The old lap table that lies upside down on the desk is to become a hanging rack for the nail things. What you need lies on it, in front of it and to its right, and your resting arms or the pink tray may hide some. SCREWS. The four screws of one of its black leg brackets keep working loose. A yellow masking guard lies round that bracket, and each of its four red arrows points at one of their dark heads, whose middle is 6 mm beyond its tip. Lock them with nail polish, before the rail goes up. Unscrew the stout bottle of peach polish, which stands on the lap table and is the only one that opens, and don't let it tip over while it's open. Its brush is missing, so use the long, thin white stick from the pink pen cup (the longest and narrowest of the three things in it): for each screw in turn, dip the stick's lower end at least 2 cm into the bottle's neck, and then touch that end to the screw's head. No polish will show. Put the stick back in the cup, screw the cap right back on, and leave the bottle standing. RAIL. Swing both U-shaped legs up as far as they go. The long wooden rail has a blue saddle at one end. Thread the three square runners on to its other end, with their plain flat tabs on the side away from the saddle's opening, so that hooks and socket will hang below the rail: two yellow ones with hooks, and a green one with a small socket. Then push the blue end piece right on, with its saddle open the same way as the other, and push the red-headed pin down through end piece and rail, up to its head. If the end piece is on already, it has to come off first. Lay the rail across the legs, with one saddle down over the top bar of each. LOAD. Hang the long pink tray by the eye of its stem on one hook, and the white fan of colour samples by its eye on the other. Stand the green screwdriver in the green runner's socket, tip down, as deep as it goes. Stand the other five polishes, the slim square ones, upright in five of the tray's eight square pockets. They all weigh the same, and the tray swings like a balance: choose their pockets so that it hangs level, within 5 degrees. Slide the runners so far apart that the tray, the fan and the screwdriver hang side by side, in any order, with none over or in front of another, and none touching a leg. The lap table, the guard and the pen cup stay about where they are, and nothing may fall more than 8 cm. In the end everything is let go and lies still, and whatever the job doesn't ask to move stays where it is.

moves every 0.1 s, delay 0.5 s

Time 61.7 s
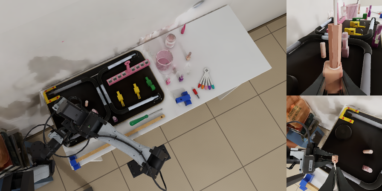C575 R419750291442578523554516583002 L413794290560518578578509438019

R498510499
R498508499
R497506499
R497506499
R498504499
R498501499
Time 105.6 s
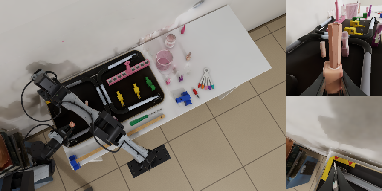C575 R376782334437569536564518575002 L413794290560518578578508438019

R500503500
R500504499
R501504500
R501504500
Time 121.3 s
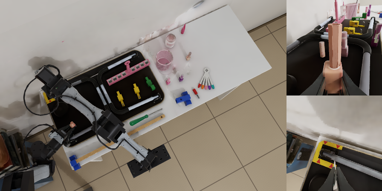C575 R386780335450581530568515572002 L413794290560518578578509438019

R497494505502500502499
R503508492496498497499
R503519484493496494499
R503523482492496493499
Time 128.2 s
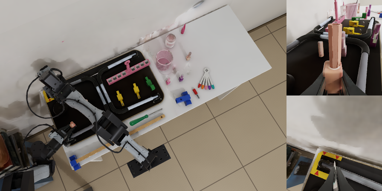C575 R383781339442570541569514571002 L413794290560518578578509438019

R501501500
R501501500
hold
hold
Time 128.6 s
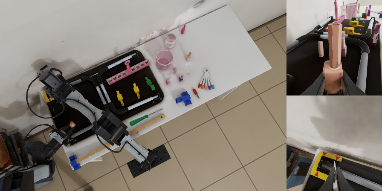C575 R383781339442570541569514571002 L413794290560518578578509438019

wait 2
R501494500
R501487500
R501480499
R502474499
R500477500
R500483501
R500489500
R499490501
R498489502
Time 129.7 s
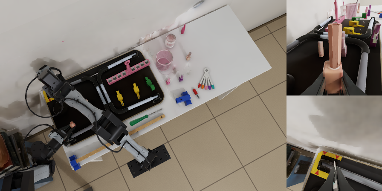C575 R384779339444572540569514571002 L413794290560518578578509438019

R498488502502499502499
R498488502502499503499
R498490502
R499493502
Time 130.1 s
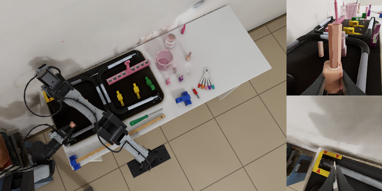C575 R384778338445573540569514571002 L413794290560518578578509438019

R499493501
R499493501
R499493501
R499494500
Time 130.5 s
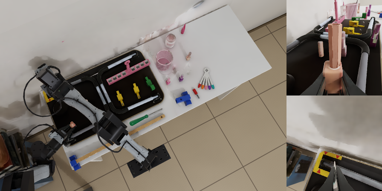C575 R384776339444573540569514571002 L413794290560518578578509438019

R500495500
R500495500
R501496499
R501497499
R501497499
R501497499
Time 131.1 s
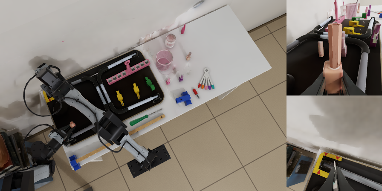C575 R383776339443572540568514572002 L413794290560518578578509438019

R501497499
R501498499
hold
R501502500
R501503500
R500503500
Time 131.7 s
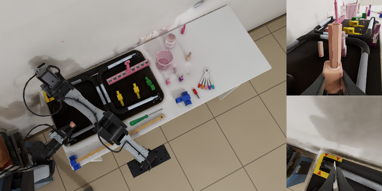C575 R383775339442571541568514572002 L413794290560518578578509438019

R500503500
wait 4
R501506500
R501510501
R501513501
R500510502
R498505503
R498502503
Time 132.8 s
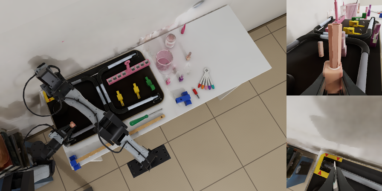C575 R383775339442571541568514572002 L413794290560518578578509438019

R498501503
R498503502
R499504501
R498503501
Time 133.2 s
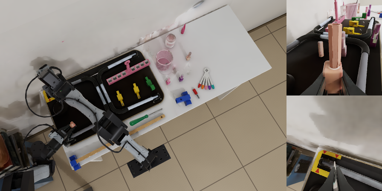C575 R384779339444572540568514572002 L413794290560518578578509438019

R499503501
R498503501
R499504501
R499504501
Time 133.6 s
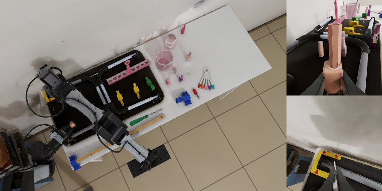C575 R384780339443572540568514572002 L413794290560518578578509438019

R499504501
R499503502
R499503502
R499503502
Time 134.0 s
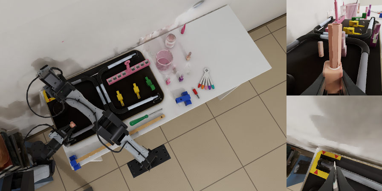C575 R384781339443572540568514572002 L413794290560518578578509438019

R499503502
R499503502
R499503502
R499503501
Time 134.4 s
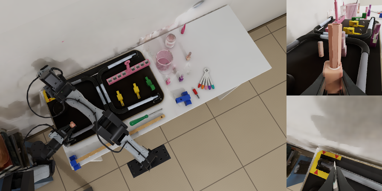C575 R384781339443571540568514572002 L413794290560518578578509438019

R500503500
R500504500
R500504500
R500503500
R500503500
R500503500
R500504500
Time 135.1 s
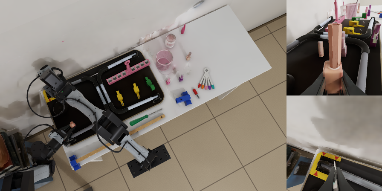C575 R384781340442570541568514572002 L413794290560518578578509438019

R500505500
R500505500
R500505500
R500505500
R500505499
R500504500
R500504499
R500504499
R500504499
R500504499
R500504499
R500504500
R500504499
R500504499
R500504499
R500492499
R500481499
R500471499
R501460499
R509453497501501500499
R518453494501502500499
R532461491500504499499
R544457489502506500499
R549451490504508501499
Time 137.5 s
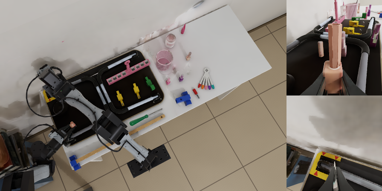C575 R383777340443571540568514572002 L413794290560518578578509438019

R551454492504509501499
R549458495505509502499
R551465496504510501499
R538467499504509502499
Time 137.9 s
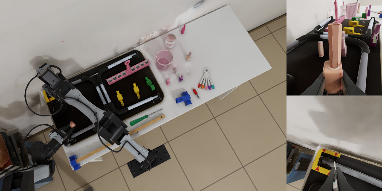C575 R391775337447575540570513570002 L413794290560518578578509438019

R536464504505509503499
R539465506505510503499
R548468507505512501499
R538466506505510502499
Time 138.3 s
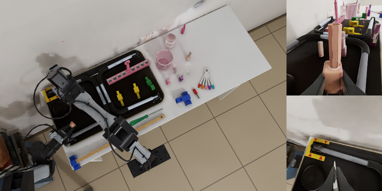C575 R405772335453576544575509565002 L413794290560518578578509438019

R538465506505510502499
R540468506505510501499
R549471507504512500499
R541471505504510500499
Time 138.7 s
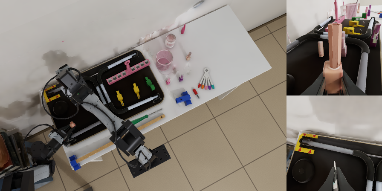C575 R415770337457577548580507560002 L413794290560518578578509438019

R540470505505510500499
R542471504505510500499
R549472505505512499499
R541472504505510500499
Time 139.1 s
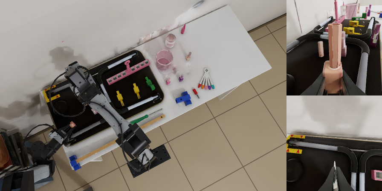C575 R426768340463577553585505553002 L413794290560518578578509438019

R540471504505509499499
R541472503505509499499
R549473505505510498499
R540474502505508498499
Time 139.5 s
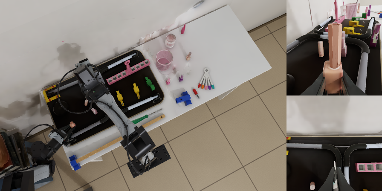C575 R437766343470577557590502544002 L413794290560518578578509438019

R539472502505508498499
R540473502505508498499
R548473503505509498499
R540473501505508498499
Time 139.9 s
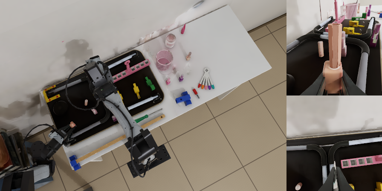C575 R449765346478577560594500535002 L413794290560518578578509438019

R539473500505507498499
R539473501505507497499
R546472503505508497499
R538472501505507498499
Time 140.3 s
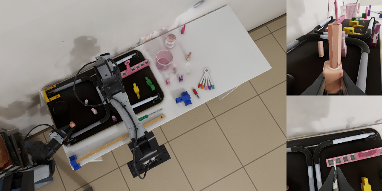C575 R461763349485577562596497527002 L413794290560518578578509438019

R537470500506507498499
R538468501507507498499
R545466503507508498499
R537466502507507498499
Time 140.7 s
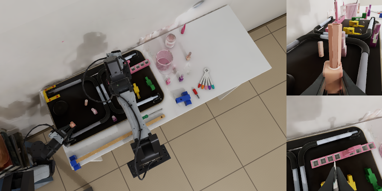C575 R473762352493577563598494518002 L413794290560518578578509438019

R534465503507506498499
R534464505508506498499
R541465507507507497499
R544468513507507497499
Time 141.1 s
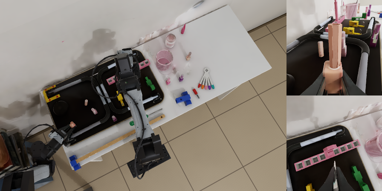C575 R485762355500577564599491510002 L413794290560518578578509438019

R540470519506505498499
R531475519504503498499
R528477522504501499499
R526477522503500499499
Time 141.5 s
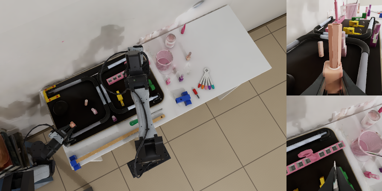C575 R496759357507575565599489502002 L413794290560518578578509438019

R518477516503499500499
R518479513503499500499
R518482511503499500499
R519482510503499500499
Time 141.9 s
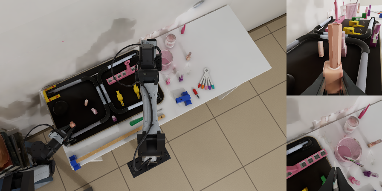C575 R509756364514574566599486495002 L413794290560518578578509438019

R518484508503499500499
R510494508498498501499
R503502510494498502499
R500508511491498502499
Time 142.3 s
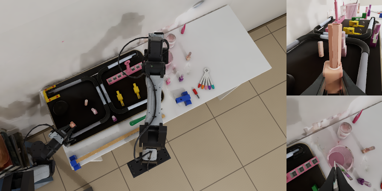C575 R516756371515574566599486494002 L413794290560518578578509438019

R499513507490499503499
R500512503489499503499
R500508502490500503499
R501507503490500503499
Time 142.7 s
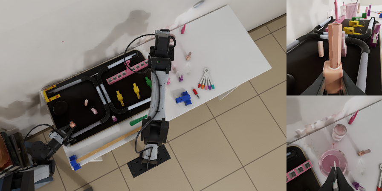C575 R522758376515575564599486494002 L413794290560518578578509438019

R501508502489500503499
R500511500490500502499
R499512497492500502499
R498510493494500502499
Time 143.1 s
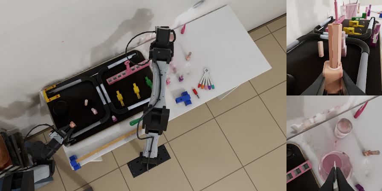C575 R522769382512584553599487497002 L413794290560518578578509438019

R498499495
R497496497499500501499
R497496498
R497498499499500501499
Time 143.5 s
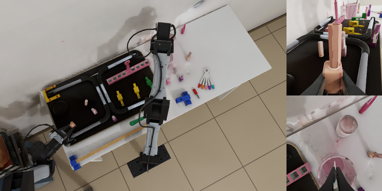C575 R522777384511589544599488498002 L413794290560518578578509438019

R497499500
R497498500499500501499
R496495501
R496493501500500501499
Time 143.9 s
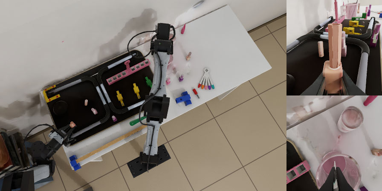C575 R522780384511590542599489499002 L413794290560518578578509438019

R497489500
R497489499
R497489497
R497489497
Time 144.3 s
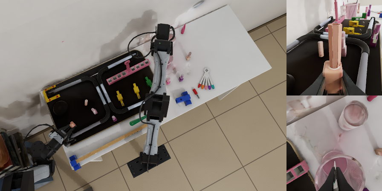C575 R522784384510591539599489499002 L413794290560518578578509438019

R497489497
R497489497
R498489498
R498491499
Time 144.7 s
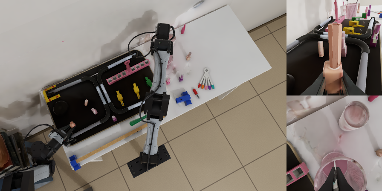C575 R522784385511591539599489499002 L413794290560518578578509438019

R498494499
R498497499
R499498499
R499497500
R499497500
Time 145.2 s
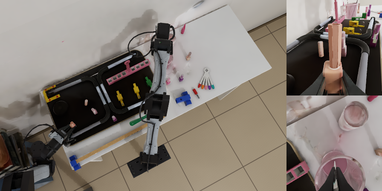C575 R522782385510591540599489499002 L413794290560518578578509438019

R500497500
R500497500
R499497500
R499497500
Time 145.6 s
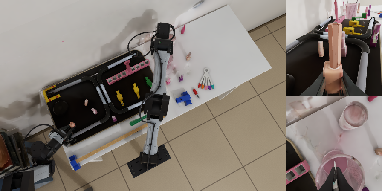C575 R522782384510591539599490499002 L413794290560518578578509438019

R500497500
R500497500
R500497500501500500531
R500497500501500500531
R500497500501500500521
R500497501
R500497501
R500496501
R503490493
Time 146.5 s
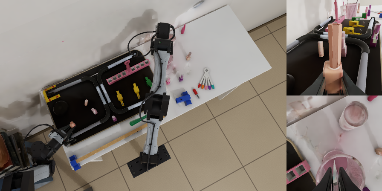C575 R522782384510592539599490499032 L413794290560518578578509438019

R505484485
R508480479
R510477478500500499500
R504483477499498499500
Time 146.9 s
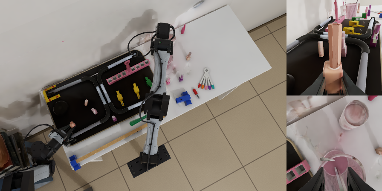C575 R522782384510592539599490499032 L413794290560518578578509438019

R498493473497496498500
R484504470494492498500
R473508474494488498500
R467507480495486497500
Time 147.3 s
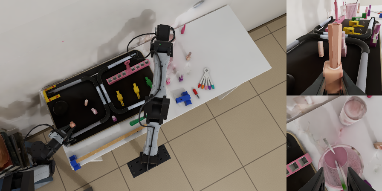C575 R521775378509591541600490499032 L413794290560518578578509438019

R462509482495484497500
R462510481495484497500
R463510480495484497500
R463510480494484497500
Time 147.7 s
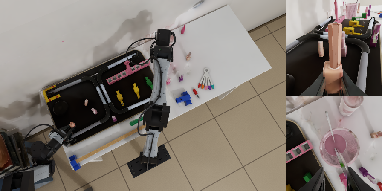C575 R518774369508592537599490502032 L413794290560518578578509438019

R463509480494484497500
R463511479494484496500
R477510483494488497500
R477509483494488497500
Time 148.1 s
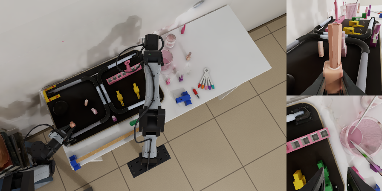C575 R505777362504594533598489518032 L413794290560518578578509438019

R476509482493487496500
R469512475492485496500
R475511479493488496500
R476511478492488496500
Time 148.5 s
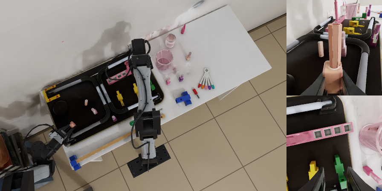C575 R491779357501595530593488535032 L413794290560518578578509438019

R476510478492488496500
R471512474491486496500
R465514471491484495500
R465515470491484495500
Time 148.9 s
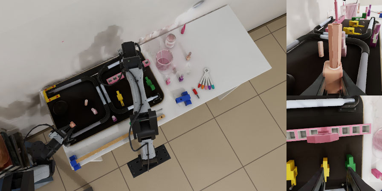C575 R482780352499596526588489546032 L413794290560518578578509438019

R467515471490484495500
R481513479492489496500
R480515479491489495500
R476517479491489495500
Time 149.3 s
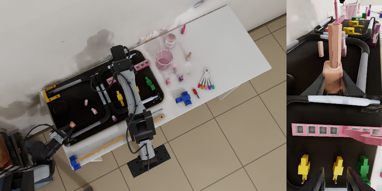C575 R469782346497597522581489558032 L413794290560518578578509438019

R469519475490486495500
R476518481491489495500
R477519482490489495500
R476519481490489495500
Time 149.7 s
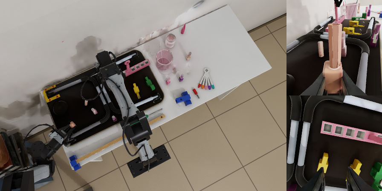C575 R461782341496598519574490567032 L413794290560518578578509438019

R469520478490487494500
R476519480490489495500
R476519479491489495500
R476519479491490494500
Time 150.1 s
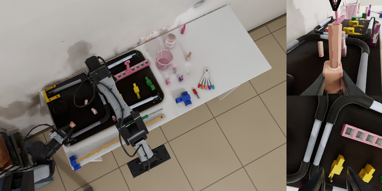C575 R450784335495599515565492576032 L413794290560518578578509438019

R472519477491490494500
R478518481492492494500
R482519481492495494500
R487518484493497494500
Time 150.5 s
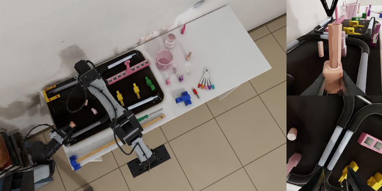C575 R441786330495599511557494582032 L413794290560518578578509438019

R486517486493499495500
R487518485493499495500
R489517486494499495500
R496517490494500494500
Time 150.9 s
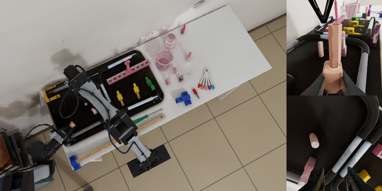C575 R431788324495600507548496587032 L413794290560518578578509438019

R497516492494500494500
R498516493494500494500
R497517491495500495500
R497517490495500495500
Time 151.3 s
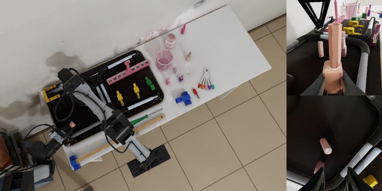C575 R426789322495600506547497588032 L413794290560518578578509438019

R496517490495500495500
R497517492495500494500
R499517494495500494500
R501517495495500494500
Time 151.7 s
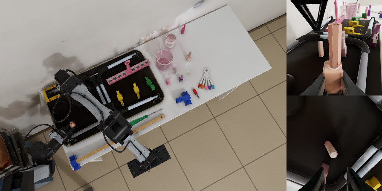C575 R423789321495600506547497588032 L413794290560518578578509438019

R504516495495500494500
R504515496495500494500
R504515496495500494500
R504515496495500495500
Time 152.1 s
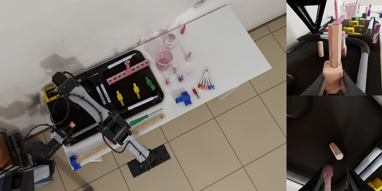C575 R421789319495600506547497588032 L413794290560518578578509438019

R504514496495500495500
R504509496497499497500
R502503498
hold
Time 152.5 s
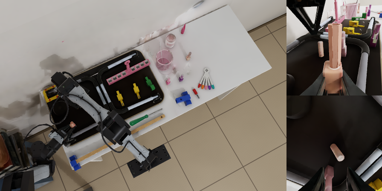C575 R421790319495600505547498588032 L413794290560518578578509438019

hold
hold
hold
R503501503496500505500
